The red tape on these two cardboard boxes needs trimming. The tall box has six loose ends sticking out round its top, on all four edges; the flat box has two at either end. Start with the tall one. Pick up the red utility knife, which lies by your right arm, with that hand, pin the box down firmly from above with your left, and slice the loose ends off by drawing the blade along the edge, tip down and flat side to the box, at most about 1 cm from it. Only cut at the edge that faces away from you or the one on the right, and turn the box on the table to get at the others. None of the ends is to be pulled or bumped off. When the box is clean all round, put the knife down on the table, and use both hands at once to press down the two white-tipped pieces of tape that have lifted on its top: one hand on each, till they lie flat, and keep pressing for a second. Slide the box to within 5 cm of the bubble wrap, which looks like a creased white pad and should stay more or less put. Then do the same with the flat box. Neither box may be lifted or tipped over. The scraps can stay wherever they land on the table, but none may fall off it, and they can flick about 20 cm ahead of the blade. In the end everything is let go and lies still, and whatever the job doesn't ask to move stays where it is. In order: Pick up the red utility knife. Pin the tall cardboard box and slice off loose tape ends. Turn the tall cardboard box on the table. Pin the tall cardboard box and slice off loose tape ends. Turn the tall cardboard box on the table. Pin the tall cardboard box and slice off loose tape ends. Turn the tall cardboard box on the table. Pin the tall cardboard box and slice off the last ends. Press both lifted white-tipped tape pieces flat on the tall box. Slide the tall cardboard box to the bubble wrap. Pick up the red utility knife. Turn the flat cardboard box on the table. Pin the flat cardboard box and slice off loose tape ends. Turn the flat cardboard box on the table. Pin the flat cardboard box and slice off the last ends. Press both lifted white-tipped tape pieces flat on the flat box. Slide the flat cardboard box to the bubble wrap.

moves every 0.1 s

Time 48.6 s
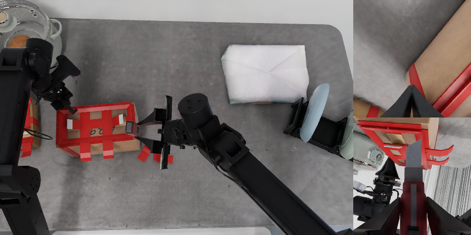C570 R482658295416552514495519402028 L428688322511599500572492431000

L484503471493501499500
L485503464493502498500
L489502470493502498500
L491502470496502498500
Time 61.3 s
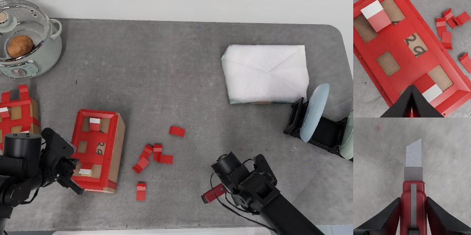C570 R554697269517597519546509412028 L446673278529589535579498438000

R538515500502497481490 L503497495502499498500
R535513499502497482490 L502497496
R535514499502496482490 L502497495502499498500
R536517499502496481490 L503497494502498498500
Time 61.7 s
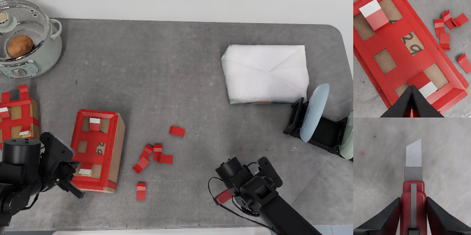C570 R566704269534591522551502414028 L447672276530588537580498439000

R531514500502497483490 L503497495502498498500
R520519501502498489490 L502497495502498499500
R513527501502499494490 L502497494503498499500
R509526500501500496490 L502497493503498499500
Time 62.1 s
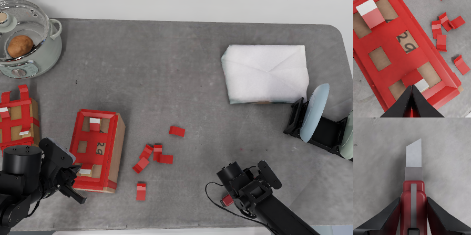C570 R572713269542588524553498415028 L448671274530587539581498441000

R506519502501500497490 L502497493503498498500
R505509502501500497490 L501498497
R506502500501500497490 L500498500
R506499498500500497525
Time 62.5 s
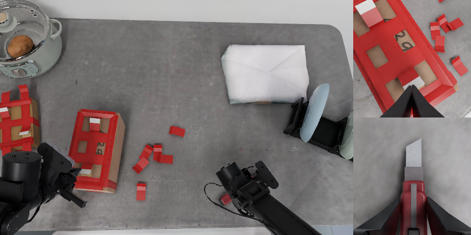C570 R572717270541588526553500415030 L449671273531586541582498442000

R506499497500501496525
R506499497500501496520
R507499497499501496500
R505500498
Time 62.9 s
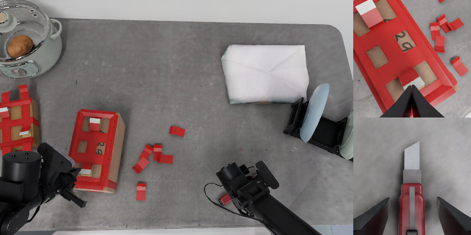C570 R572717270543587525553499415051 L449671273531586541582499442000

R503500498
hold
R499485499
R497470499
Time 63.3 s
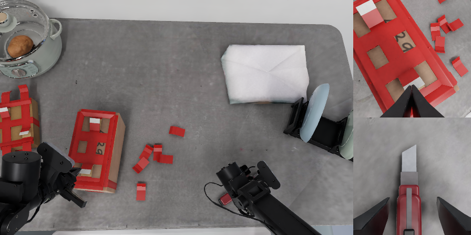C570 R573713269544586525553498415051 L449671273531585542582499442000

R497467498
R490472499499502503460
R480474503498503506460
R480481503498503507462
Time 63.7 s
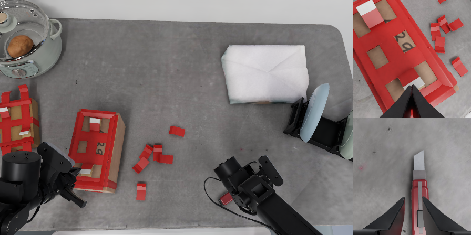C570 R567701271541588525551501414011 L449671273531585542582499442000

R476489504497504509481
R469492506496506511500
R462492510497506514500
R474495505498505510500
